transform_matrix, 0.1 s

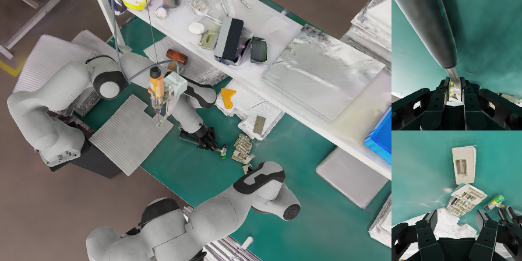R 665 -315 119, 20 58 -79, -93 36 3, 59. L 572 -114 28, 22 -71 -67, 89 42 -16, 15. Camera 325 -323 1369, 16 23 -96, 83 -56 0
right matrix: -0.302 -0.931 0.205 0.665 -0.730 0.364 0.578 -0.315 -0.612 0.025 -0.790 0.119; gripper: 0.059
left matrix: -0.400 0.891 0.215 0.572 0.564 0.425 -0.708 -0.114 -0.722 -0.162 -0.673 0.028; gripper: 0.015

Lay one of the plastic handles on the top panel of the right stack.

right matrix: -0.240 -0.954 0.180 0.648 -0.733 0.299 0.611 -0.331 -0.637 0.015 -0.771 0.111
left matrix: -0.401 0.890 0.216 0.571 0.564 0.425 -0.708 -0.114 -0.722 -0.162 -0.673 0.040; gripper: 0.000
